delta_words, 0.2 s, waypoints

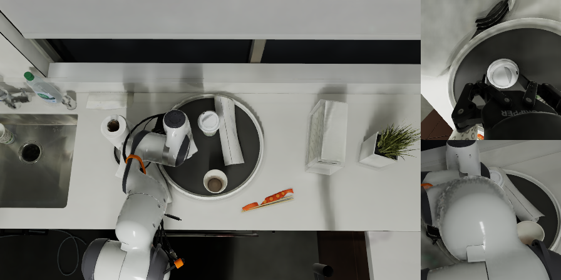R -116 1347 361, 0 100 -2, 29 2 96, 88. Camera 1389, 0 96 28, 100 0 0

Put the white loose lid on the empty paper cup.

R down 4 away 5 tipaway 1 close 1
